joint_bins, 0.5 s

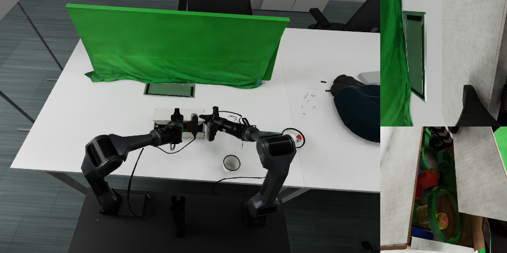R joints 13 109 -49 -62 -50 -35, 390 -57 120, 50 80 -33, 50 4 86, 2. L joints -52 102 -65 56 43 -1, 356 54 123, 71 4 -71, -71 -4 -71, 32. Camera -167 -20 934, 52 2 -85, 7 -100 2

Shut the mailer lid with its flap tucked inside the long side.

129 127 129 127 128 126 57 127 127 129 129 128 127 81
